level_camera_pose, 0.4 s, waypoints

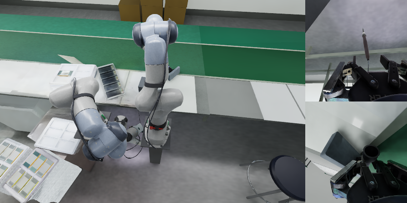R 171 905 982, 67 74 -7, -23 29 93, 25. L -125 1235 564, 16 81 57, -97 2 24, 70. Camera 941, 0 82 57, 100 0 0
R543726495567574493477529593025 L469809391516581557403502524070

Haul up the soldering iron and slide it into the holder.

R544720493553584492477523595000 L470820399516580557403502524070
